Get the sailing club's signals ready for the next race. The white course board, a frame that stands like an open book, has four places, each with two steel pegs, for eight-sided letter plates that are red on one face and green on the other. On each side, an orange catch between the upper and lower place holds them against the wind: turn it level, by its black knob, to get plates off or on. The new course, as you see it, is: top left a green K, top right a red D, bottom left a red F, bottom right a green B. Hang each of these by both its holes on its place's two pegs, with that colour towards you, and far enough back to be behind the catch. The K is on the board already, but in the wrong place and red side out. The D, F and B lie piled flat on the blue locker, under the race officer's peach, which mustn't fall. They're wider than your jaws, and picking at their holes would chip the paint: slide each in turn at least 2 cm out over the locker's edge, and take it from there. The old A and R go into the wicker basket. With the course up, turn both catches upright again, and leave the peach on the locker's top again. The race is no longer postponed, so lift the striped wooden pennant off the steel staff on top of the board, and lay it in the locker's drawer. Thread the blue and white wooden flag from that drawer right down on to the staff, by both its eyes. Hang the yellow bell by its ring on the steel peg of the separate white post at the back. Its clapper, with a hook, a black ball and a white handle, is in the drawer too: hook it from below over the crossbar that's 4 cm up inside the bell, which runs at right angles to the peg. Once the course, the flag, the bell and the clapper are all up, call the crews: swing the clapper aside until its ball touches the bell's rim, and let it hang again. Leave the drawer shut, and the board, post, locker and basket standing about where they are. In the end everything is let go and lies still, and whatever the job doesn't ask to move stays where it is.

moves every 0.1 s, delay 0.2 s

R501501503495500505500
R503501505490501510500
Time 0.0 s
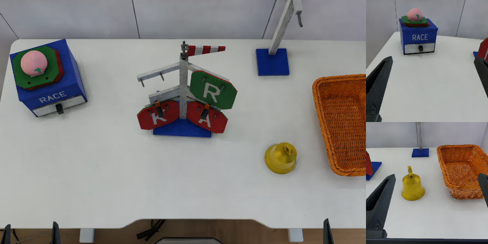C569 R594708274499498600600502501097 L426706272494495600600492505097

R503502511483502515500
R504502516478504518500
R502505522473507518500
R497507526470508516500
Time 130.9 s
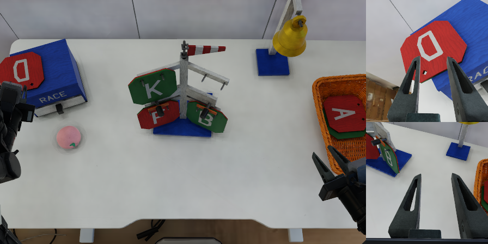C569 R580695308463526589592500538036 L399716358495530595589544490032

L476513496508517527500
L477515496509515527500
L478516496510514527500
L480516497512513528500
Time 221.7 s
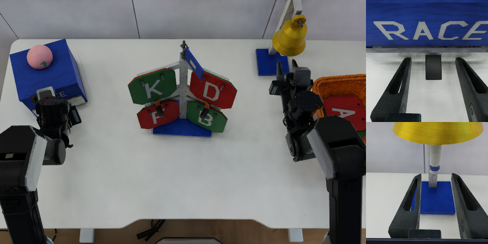C569 R577728383498507600600500502036 L416755360475565572595500533053

R499500508501501500500 L502493492
R499499516503501500500 L505486483
R498500522503500500500 L509478473501501500500
R499505522 L512474469501502500500
R501503520 L518467466504508499500
R501501518 L521459466507513499500
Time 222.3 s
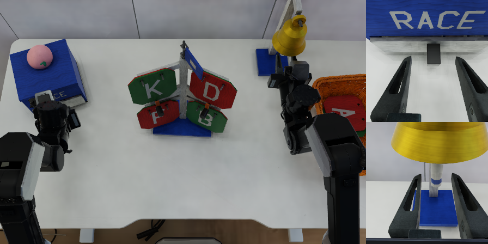C569 R577727389498504600600500502036 L417749354476564573595500532053

R502501511 L523453463509515499500
R502501505 L523451463510516498500
R502502501 L523452461511517499500
R502501501 L522453460511516499500
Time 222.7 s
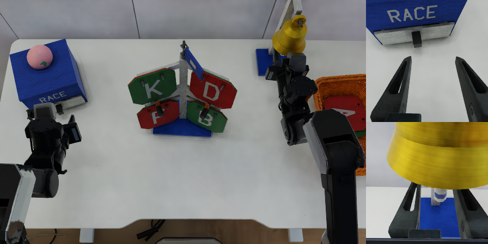C569 R576727394498503600600501502036 L426733342491556582599496514053

R502501501 L523455458511516499500
R502501501 L523456457511516499500
R502501500 L522460457511516500500
R501501500 L521461458511516500500
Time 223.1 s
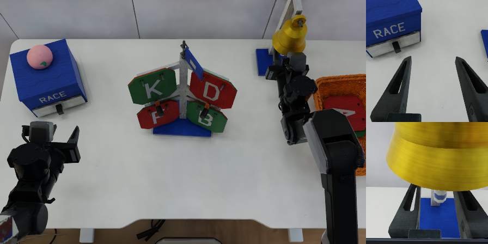C569 R576727394498503600600501502036 L434716330509544589600495493053

L518468463509513499500
L514473468508511499500
L510482476505508500500
L507488483503506500500
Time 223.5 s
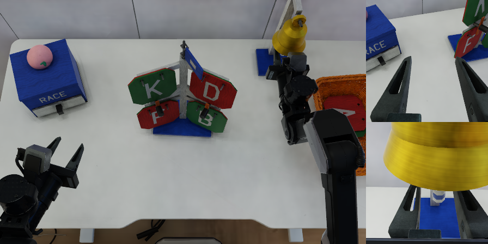C569 R576727394498504600600501502036 L444699314530529591595498469053

L504493491502503500500
L501498496
L500502498
L500503499
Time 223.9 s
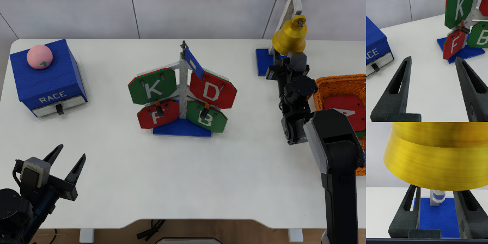C569 R576727394498504600600500502036 L447695308537525590593499462053

L500503499
L500503499
L500502499
hold
R500500500500500500464
R500500500500500500464
R500500500500500500478
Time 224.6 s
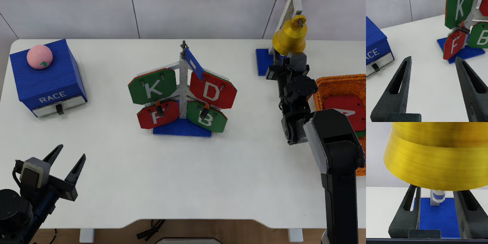C569 R576727394498504600600500502036 L447695308536525590593500462053

R500500500500500500488
R500500500500500500488
R500500500500500500488
hold
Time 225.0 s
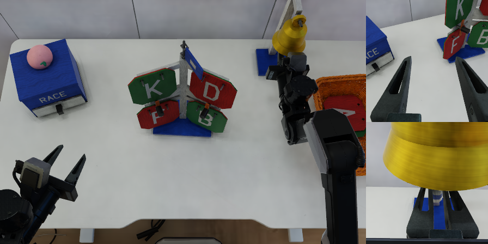C569 R576727394498504600600500502014 L447695308536525590593499462053

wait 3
R500501495494500500490
R500501490487500500490
R500502484479500500490
R499500481477500500490
R499497481477500500490
R498496482477500501490
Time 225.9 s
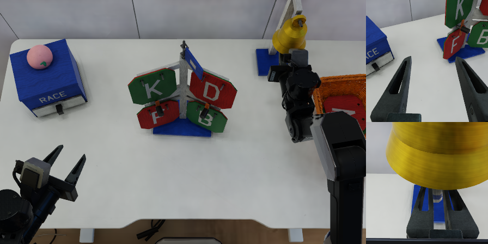C569 R577728392498518598600500502014 L447695308536526590593499462053

R498495483478500501490
R499494484479500500490
R498493487482500500490
R498494489484500501490
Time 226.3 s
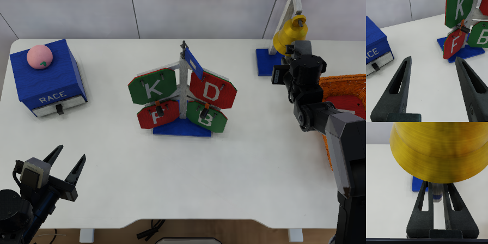C569 R577727384499551586600500502014 L447695308536526590593499462053

R498494491487500501490
R499495493490500500490
R499497497495500500490
hold
